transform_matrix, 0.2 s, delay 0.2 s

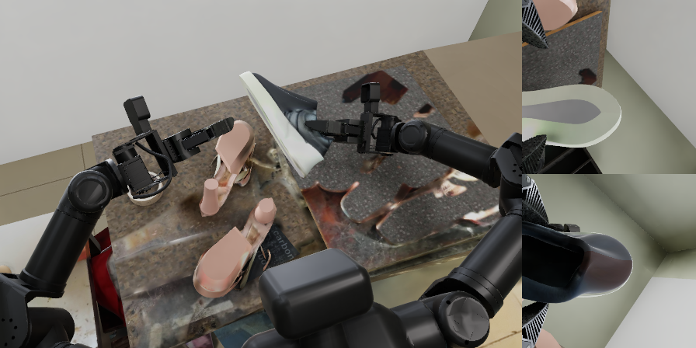R 512 -142 239, 21 94 27, 63 8 -77, 83. L 545 8 267, 43 -87 -23, -51 -45 73, 95. Camera -81 129 1017, 52 -16 -84, -30 -95 0
right matrix: 0.748 0.629 0.213 0.512 -0.337 0.084 0.938 -0.142 0.572 -0.773 0.275 0.239; gripper: 0.083
left matrix: 0.742 -0.511 0.434 0.545 0.199 -0.450 -0.871 0.008 0.640 0.733 -0.232 0.267; gripper: 0.095

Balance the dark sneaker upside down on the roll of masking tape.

right matrix: 0.797 0.495 0.347 0.558 -0.528 0.292 0.797 -0.092 0.293 -0.818 0.494 0.280; gripper: 0.042
left matrix: 0.753 -0.482 0.448 0.537 0.365 -0.262 -0.894 -0.006 0.548 0.836 -0.021 0.287
